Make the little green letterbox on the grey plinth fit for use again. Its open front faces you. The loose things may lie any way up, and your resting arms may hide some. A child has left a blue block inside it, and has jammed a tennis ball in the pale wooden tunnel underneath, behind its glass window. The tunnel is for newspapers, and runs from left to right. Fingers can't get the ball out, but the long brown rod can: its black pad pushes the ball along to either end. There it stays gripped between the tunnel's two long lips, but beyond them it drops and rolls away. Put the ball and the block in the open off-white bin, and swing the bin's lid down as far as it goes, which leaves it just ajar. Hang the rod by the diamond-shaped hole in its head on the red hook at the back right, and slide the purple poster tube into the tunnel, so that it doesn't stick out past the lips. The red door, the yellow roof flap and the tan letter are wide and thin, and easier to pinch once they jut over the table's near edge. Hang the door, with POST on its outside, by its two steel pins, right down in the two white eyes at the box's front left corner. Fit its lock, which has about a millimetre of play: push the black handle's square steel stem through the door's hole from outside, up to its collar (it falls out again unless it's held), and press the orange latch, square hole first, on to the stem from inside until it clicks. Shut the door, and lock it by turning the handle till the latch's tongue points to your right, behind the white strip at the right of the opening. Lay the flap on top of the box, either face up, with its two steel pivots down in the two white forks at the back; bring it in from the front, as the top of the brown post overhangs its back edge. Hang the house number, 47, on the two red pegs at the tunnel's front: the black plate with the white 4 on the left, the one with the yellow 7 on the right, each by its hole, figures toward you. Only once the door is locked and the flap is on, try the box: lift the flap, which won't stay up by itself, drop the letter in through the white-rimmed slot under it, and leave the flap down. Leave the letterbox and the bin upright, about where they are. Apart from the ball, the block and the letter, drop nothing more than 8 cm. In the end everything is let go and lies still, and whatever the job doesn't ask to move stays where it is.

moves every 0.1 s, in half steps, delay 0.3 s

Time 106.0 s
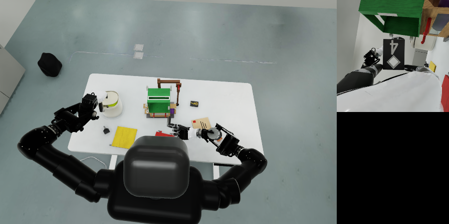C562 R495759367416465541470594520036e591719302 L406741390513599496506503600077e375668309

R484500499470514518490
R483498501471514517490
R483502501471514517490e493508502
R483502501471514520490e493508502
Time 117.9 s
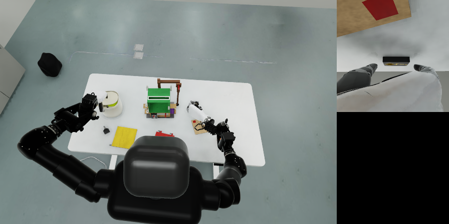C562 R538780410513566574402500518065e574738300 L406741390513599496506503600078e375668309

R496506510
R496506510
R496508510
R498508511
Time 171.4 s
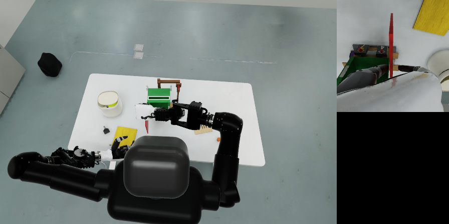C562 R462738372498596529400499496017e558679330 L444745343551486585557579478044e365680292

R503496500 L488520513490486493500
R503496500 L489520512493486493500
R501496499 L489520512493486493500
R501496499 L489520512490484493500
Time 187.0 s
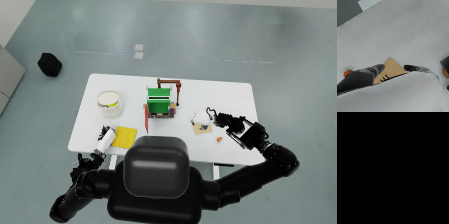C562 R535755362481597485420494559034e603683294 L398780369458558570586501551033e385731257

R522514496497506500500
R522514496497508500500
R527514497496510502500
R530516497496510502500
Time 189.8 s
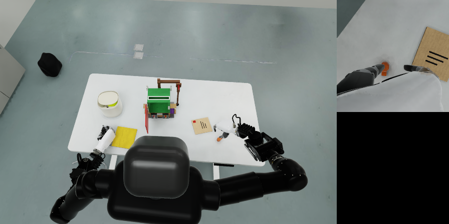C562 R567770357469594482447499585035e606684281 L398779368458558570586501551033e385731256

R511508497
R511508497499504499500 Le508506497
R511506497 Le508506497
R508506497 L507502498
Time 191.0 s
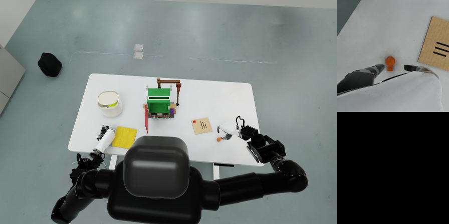C562 R572773356468593483453500588035e607684280 L398778368458558570586501551033e386732256

hold
hold
hold
hold
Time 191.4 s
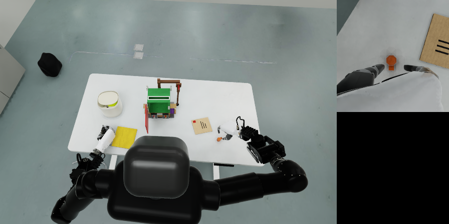C562 R573774356468593483454500589035e607685280 L398778368458558570586501551033e386732256

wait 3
R500514497
R500524494500502500500
R500522494
R496518496
R494516497
R494516495
R497510497
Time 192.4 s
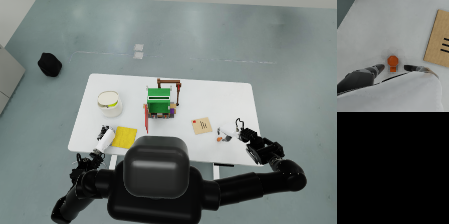C562 R573778356468593484455500589035e607686281 L398778368458558570586501551033e386732256

R497510497
R496512499
R494516497
R497510497500500500471
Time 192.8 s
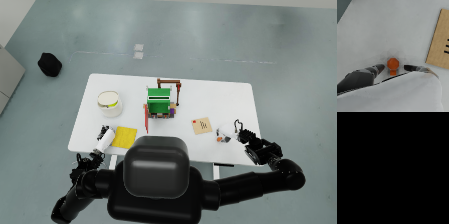C562 R572781355468593483455500589035e606687282 L398778368458558570586501551033e386732256

R499504499500500500471
R500500500500500500491
R500500500500500500492
R500500500500500500492
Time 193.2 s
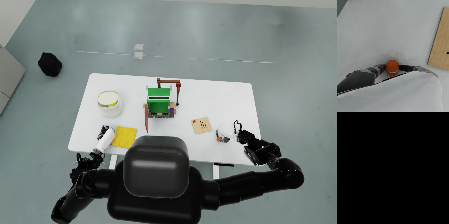C562 R572783355468593484455500589020e606688283 L398778368458558570586501551033e386732256

R500500500500500500492
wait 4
R497488500 L507498498500506506490
R494476500500502503490 L511496497499512513490
R494468503 L513498495499514513490
R490472502499502504490 L514498494499516516490
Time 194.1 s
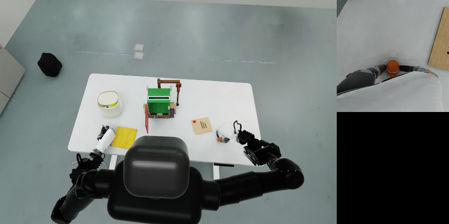C562 R572783354468593483455501589020e606688283 L398778368458557570587502550033e386732256

R482476502498504509490 L517498494499518518490
R479478502499504510490 L517496494499518518490
R477484501499504510490 L515496492499516516490
R473488500498504511490 L514496494499516516490
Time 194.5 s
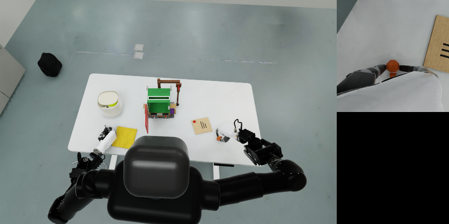C562 R570778355465592483457500590020e607686281 L401778368460553575591511541033e384730256

R472490501498504511490 L514498494499516516490
R472492501496504510490 L513496495501514514490
R472494501496504510490 L513494495502512513490
R470492500498506511490 L514494494502514513490
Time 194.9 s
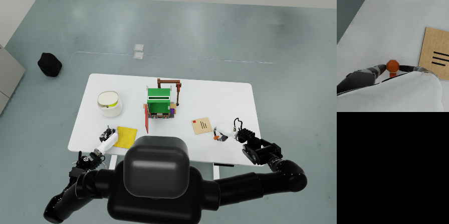C562 R565775355457589483460498592020e607685281 L404777366463549579593522530033e381727257

R470492500498506511490 L514494494501514514490
R470492500498504511490 L514494494502514515490
R480496501497502506490 L508496497500508508490
R480496501496502507490 L508496497502508507490
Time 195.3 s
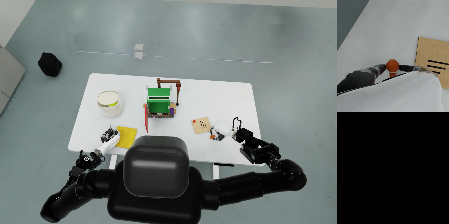C562 R559774355449585483465498594020e606686282 L407775365466545583593531521033e379725258

R475492501498504511490 L513492495505512513490
R469490501498504511490 L515490495505512515490e483482509
R469492499495504512490 L514490497503512514490e483482509
R469492499496504513490 L510488498506512514490
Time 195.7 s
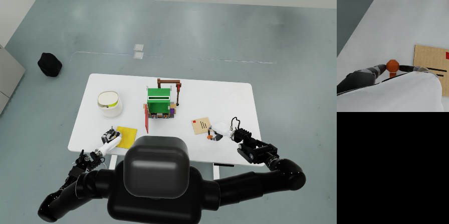C562 R555773355444581483468498595020e606687282 L410774365469541586591539514033e377723259

R470494500498504511490 L513488498508512515490
R470494500496504510490 L515488495508512515490
R469492501495504512490 L513488495506512514490
R469492499495504512490 L513490495508510512490
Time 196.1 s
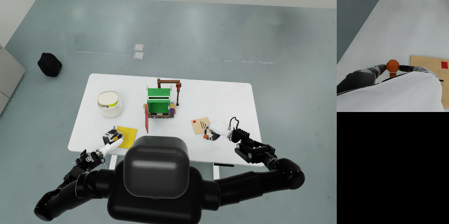C562 R549771355436575483471498596020e606688283 L413772364473534590588548508033e375720260

R469492499496504513490 L513490495509510514490
R470492500496506513490 L515488495509510514490
R470492500495504512490 L514488497509508514490
R469492499495504512490 L513490495511508515490
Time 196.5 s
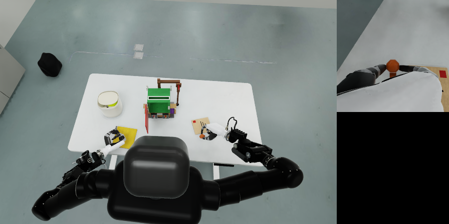C562 R543770355430569483475499597020e606689285 L416770363478526594583556504033e374719260

R469492499495504512490 L513490495511508515490
R469492499496504513490 L513490495511506515490
R472492501498504511490 L511488497509506514490
R470492500496504510490 L511490494510506512490
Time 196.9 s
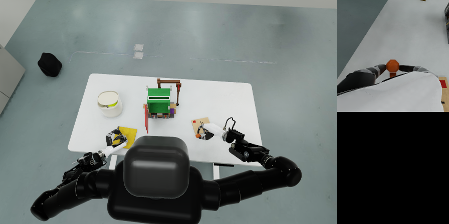C562 R538768355423562483479500598020e606690286 L419767362482517597576565503033e373718260

R470490500495504512490 L511490494512506514490
R469490499493504513490 L513490495511506515490
R470492500495504512490 L511488497512506514490
R470492500496504510490 L513488495512506514490
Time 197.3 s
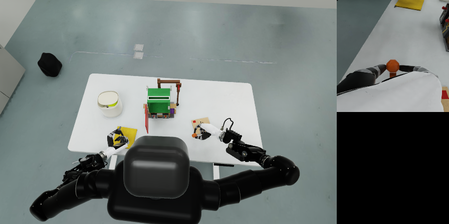C562 R532767356418555485483502598020e605692287 L422765361485507599569572505033e373717260

R470492500495504512490 L513490495512506514490
R469492499495504514490 L513488495512506514490
R472492498496504513490 L511490497512504514490
R470490497495502512490 L513490495513504512490
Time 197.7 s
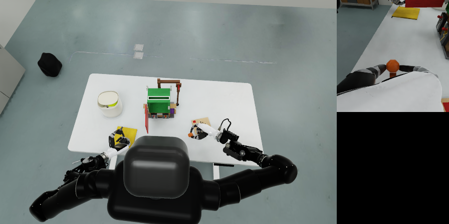C562 R527765356413548486486504599020e605694289 L424762360489497599561579509033e373717259

R469490499495504512490 L514488497513504512490
R469490499495504512490 L515488495513504512490
R473492497495502512490 L514490497512504511490
R473492500495504512490 L514490497513504512490
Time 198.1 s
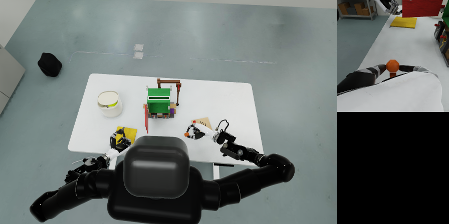C562 R521764356409539487489507599020e604696290 L427760359494487599552584514033e373717259

R470490500495504512490 L514488497515504514490
R469490499493504513490 L515486498513504512490
R473492500495504512490 L513488498512504511490
R474492498495502512490 L514488497515504511490
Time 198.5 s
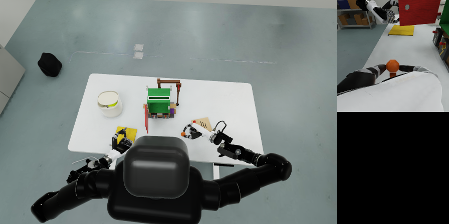C562 R516762356406532489492510599020e603698292 L430758358499477597544588521033e374718259

R472490498493504513490 L515490498516504512490
R469490499493504513490 L515490498515504514490
R473492497496502510490 L510492498512502511490
R473492500495502512490 L513492498512502511490
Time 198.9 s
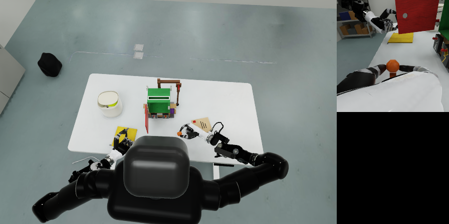C562 R511761356403523491494514599020e602701294 L433755357505467594536589529033e374719258

R470490500493504513490 L517490496515504514490e500504508
R470488500493504513490 L517490496516504512490e500506508
R474490498493502510490 L510492498515504511490
R474492498493504510490 L510496498513504512490
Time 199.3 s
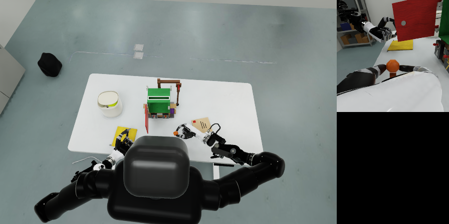C562 R505759356401515493496518598020e601704295 L436754356511459591528589537033e375720259

R472490498493504513490 L513496498515504514490
R469490496493504513490 L515496498515502514490
R476490500496502510490 L513498498512502511490
R474490498495502512490 L511500500513502509490
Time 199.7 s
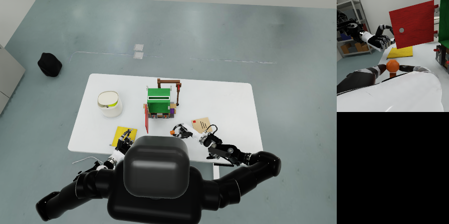C562 R500758356400506496497522597020e599707297 L439752355519451585520587546033e376722260

R475490501493504513490 L513500498516504512490
R472490498493504513490 L514498499518504513490
R479490500495504509490 L510498501512502511490
R477490498493502510490 L511502500513502509490
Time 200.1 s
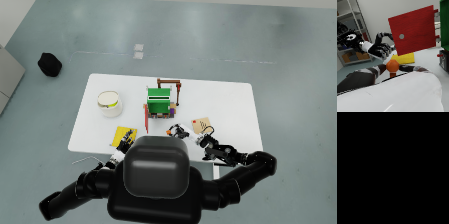C562 R495756356400498498498526596020e597711298 L442751354526444579513583554033e377724260

R473490500493502513490 L515504498519504515490
R473490500493504513490 L516504501519504515490
R473490500493504513490 L514504502518504513490
R474488498495504512490 L514506502518504513490
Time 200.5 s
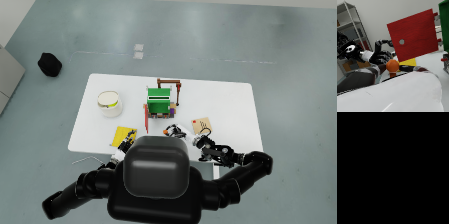C562 R491755356400491501498531595020e595714299 L445751354533438571507577564033e379726261

R479490500493504510490 L514506502518502513490
R483492498496500507490 L509504502512502508490
R484492499497500506490 L509506502510502507490
R486492501496502507490 L510506501512504508490e521518492
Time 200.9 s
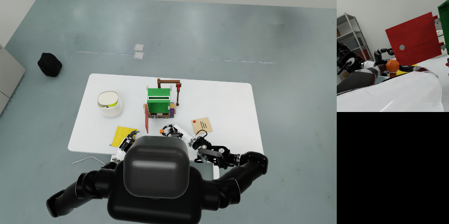C562 R486753356402483505499535594020e593718300 L448752353542433561500568573033e381729263

R486494501496502507490 L510506501512504508490e522518488
R486494501496502507490 L511512497507502507490
R490494502497502506490 L506508500506500505490
R492494500499502504490 L504504501507502504490
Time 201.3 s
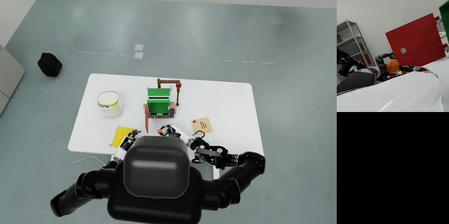C562 R483752356403479507498538592020e591721301 L450752354548431554498560580033e383732263

R492494500499502504490 L507506501509502505490
R490494499497502506490 L507506501507502507490e518512492
R490494502497502506490e493516493 L506504503506502505490e519512488
R492494500 L504508498504502504490
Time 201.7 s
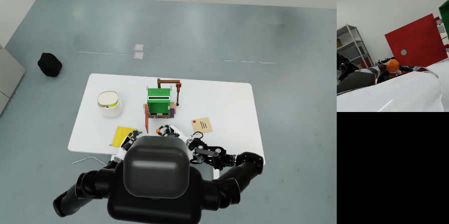C562 R481752356403476508498540592020e589723301 L451754353552430549496556583033e386734263

R492496500497500503490 L504508498504502504490
R492496500497500506490 L504504501507502504490
R492496500497502506490 L507504501507502504490e517512494
R492496500 L507504501506502505490e519512491
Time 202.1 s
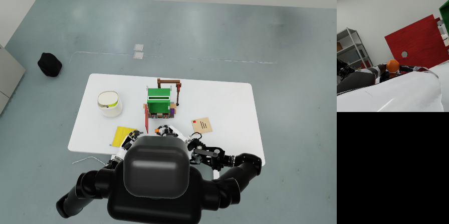C562 R479751356404473510498542591020e588725300 L452754353556430545495551586033e388736262

R493494499499500504490 L506506497
R493494499499500504490 L504506498501502501490
R493494502497502503490 L504506498506502503490
R490494502496502504490 L506504500507502504490
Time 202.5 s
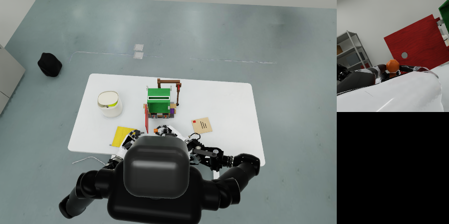C562 R478751356405471511497543590020e587726300 L453755354559430541494547588033e390737261

R493494499e494514492 L506504500e515508492
R497498500e498512490 Le515506489
L503504497
L501504499
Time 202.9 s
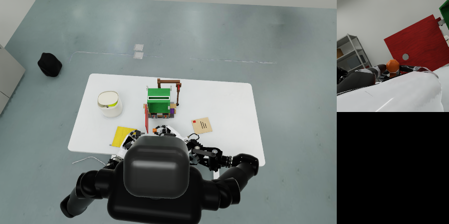C562 R476750356406469513497545589020e586727300 L454755354561430538494543590033e391738262

hold
hold
hold
hold
